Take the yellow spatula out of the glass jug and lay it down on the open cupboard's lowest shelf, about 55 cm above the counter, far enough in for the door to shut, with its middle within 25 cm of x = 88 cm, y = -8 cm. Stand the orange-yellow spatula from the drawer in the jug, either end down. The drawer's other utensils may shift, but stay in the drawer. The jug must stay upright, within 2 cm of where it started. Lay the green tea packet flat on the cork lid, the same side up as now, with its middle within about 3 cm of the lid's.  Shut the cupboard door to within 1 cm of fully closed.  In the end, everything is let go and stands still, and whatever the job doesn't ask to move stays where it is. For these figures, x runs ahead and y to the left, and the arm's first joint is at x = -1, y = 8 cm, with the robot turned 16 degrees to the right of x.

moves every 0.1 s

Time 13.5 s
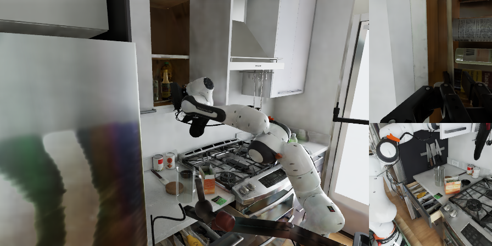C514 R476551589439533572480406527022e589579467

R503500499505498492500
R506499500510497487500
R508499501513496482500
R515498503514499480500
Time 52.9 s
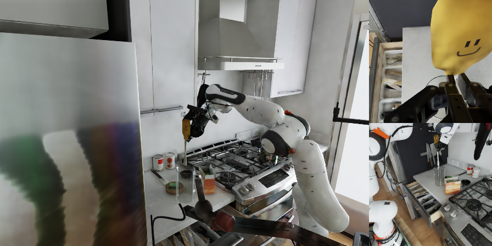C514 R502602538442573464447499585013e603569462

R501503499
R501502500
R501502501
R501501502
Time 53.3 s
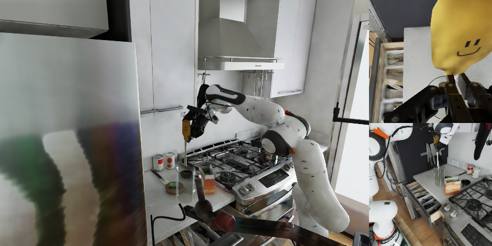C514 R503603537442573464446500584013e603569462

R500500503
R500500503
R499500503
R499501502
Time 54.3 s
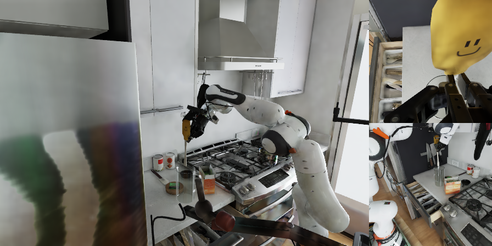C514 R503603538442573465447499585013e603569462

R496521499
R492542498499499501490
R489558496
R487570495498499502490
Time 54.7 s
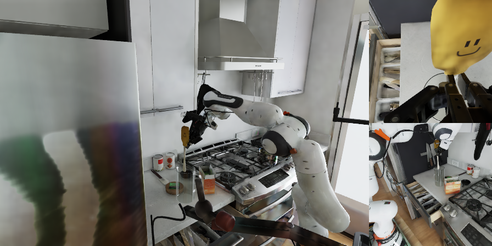C514 R501614537443574464447500585012e602569461

R485574495498500503490
R485568497498500504490
R486560499499500504490
R489548502499501503490
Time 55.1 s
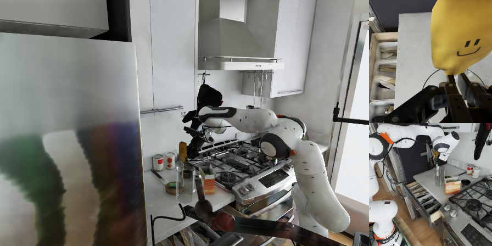C514 R498636534443573462446501584012e599570459

R492538505499501503490
R494532507499501503490
R495529509500501504490
R496524510500501503490
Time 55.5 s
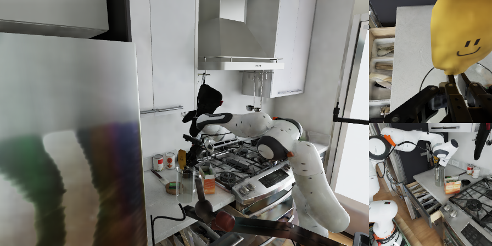C514 R497646533442572462445501584012e596572459

R496520509500501503490
R496512509499501503490
R496506509499502503490
R496502510500502503516
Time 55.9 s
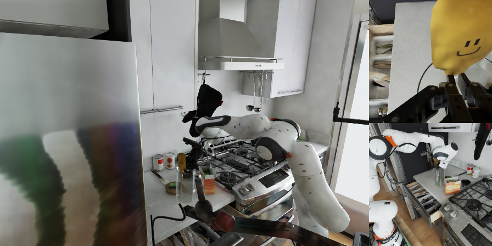C514 R497650533442572462445501584012e595573459

R496500510500502503516
R496500509500501503516
R496500508499501503507
R497501507
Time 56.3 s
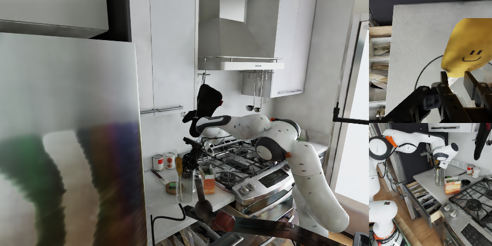C514 R496650534440571462446500584029e595573460

R498502506
R498501503
R498500501
hold
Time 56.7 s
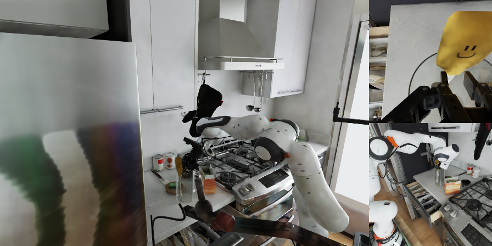C514 R496651536440570463447499585029e594574461

hold
hold
R507490502
R513480505
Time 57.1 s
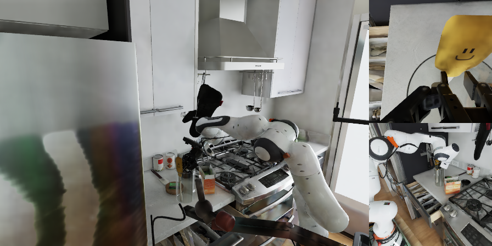C514 R495650536440571463446499584029e594574461

R521467510
R528457513
R535447514
R539440514
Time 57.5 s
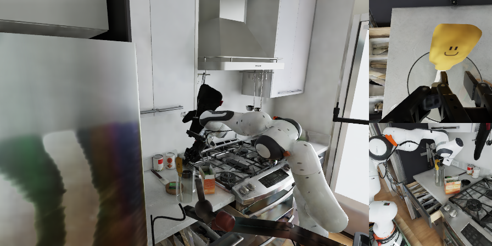C514 R501639542439570463446498584029e597572463

R537444512499500498540
R534451510499500498540
R526465505498501498540
R520477502498501497540
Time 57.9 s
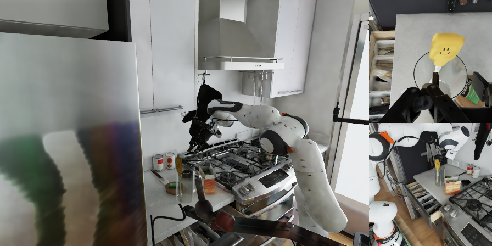C514 R509624547438569463446497584054e603570465

R513489499498501497540
R509496497499500496531
R508500496499500496522
R507500496499500496513
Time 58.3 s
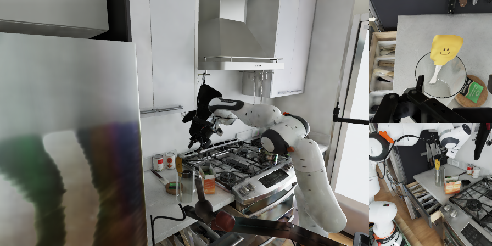C514 R510622547438569463446497584087e604569465

R507501497499501497500
R507501497499501497500
R506500497
R504498497
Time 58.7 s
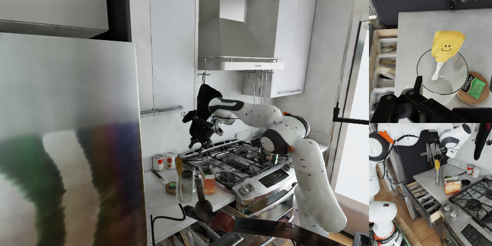C514 R512623547440571463446499584089e604569465

R502497496
R501498496
R500499497
R500501498
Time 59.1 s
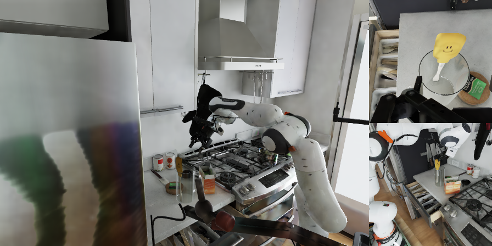C514 R512621546440571463446499584089e605569465

R500502499
R501503500
R500502500
hold
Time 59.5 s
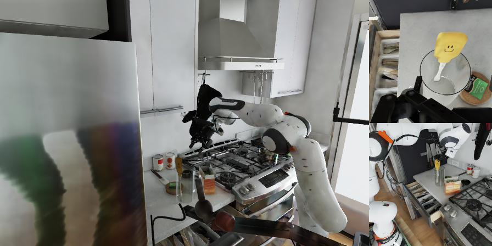C514 R512622546440571462447500584089e605569465

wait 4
R499500502
R499501502
R499501502
R499501502
R499501502
hold
hold
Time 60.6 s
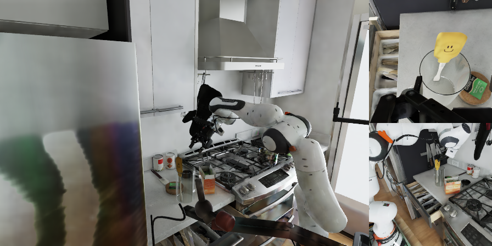C514 R512622546440571463447500585089e605568465

hold
hold
hold
hold
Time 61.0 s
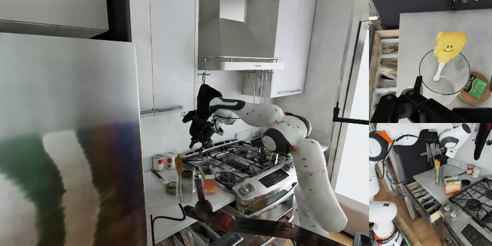C514 R512622546440571463447499584089e605568465

hold
hold
hold
hold
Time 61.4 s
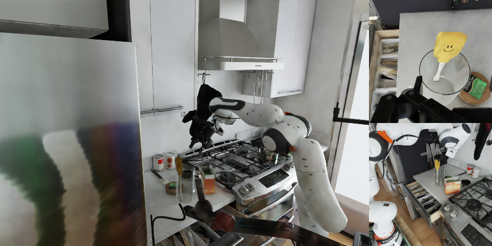C514 R512622546440571463446499584089e605568465

hold
hold
hold
hold
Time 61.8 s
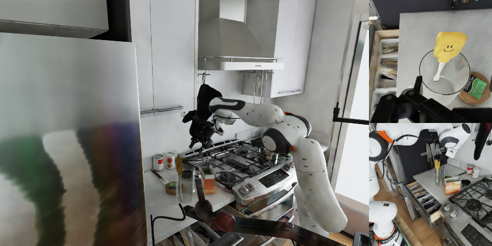C514 R512622546440571463446499584089e605568465

done
